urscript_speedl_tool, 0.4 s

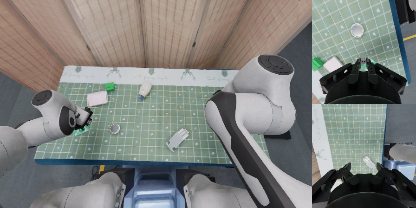R 253 557 184, 0 100 -2, -5 -2 -100, 85. L -393 746 201, 1 100 0, -40 1 -92, 17. Camera 870, 0 92 38, 100 0 0

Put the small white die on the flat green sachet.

speedl(in_tool([0.000, 0.000, 0.000, 0.00, 0.00, 0.00]), a=5) # right
rq_move(0) # right
speedl(in_tool([-0.093, 0.059, 0.045, -0.01, 0.00, 0.02]), a=5) # left
rq_move(255) # left
